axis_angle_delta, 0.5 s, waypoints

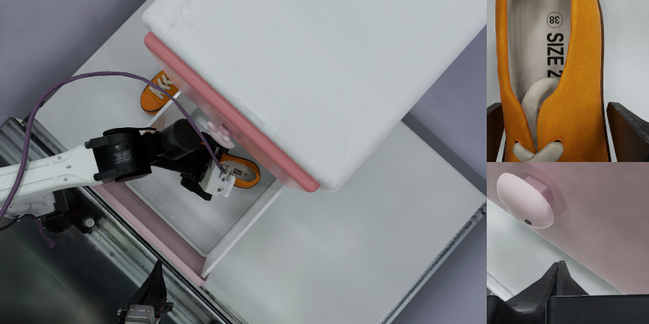R 103 0 187, 78 61 -17, 62 -79 1, 0. L 351 51 165, 35 -65 -67, -92 -38 -11, 72. Camera 364 -12 870, 4 4 -100, 68 -74 0

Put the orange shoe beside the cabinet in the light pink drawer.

right position: 0.0 0.0 0.0
left position: -0.1 -0.3 -2.3; rotation: -0.41 0.17 -0.90 4.9; gripper: 3.1
